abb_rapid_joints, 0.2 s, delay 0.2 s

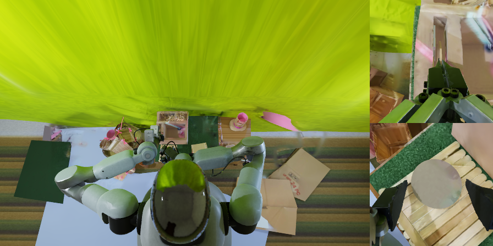R joints -2 67 -74 113 93 -27 55, 325 133 12, 37 43 -83, 77 -64 1, 66. L joints 22 -32 36 -129 -104 15 -69, 436 159 96, 60 -7 -80, -1 -100 8, 1. Camera 47 -11 1243, 37 1 -93, 1 -100 -1
T_ROB_R: MoveAbsJ [-1.5,67.5,-73.6,113.1,93.0,-27.1,55.0], vmax, fine, tool0;
T_ROB_R: g_MoveTo 65.6;
T_ROB_L: MoveAbsJ [22.2,-32.2,36.2,-128.5,-104.1,14.8,-69.0], vmax, fine, tool0;
T_ROB_L: g_MoveTo 1.1;

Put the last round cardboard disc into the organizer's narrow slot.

T_ROB_R: MoveAbsJ [1.1,67.7,-76.2,113.3,94.8,-24.7,54.4], vmax, fine, tool0;
T_ROB_R: g_MoveTo 60.3;
T_ROB_L: g_MoveTo 4.5;
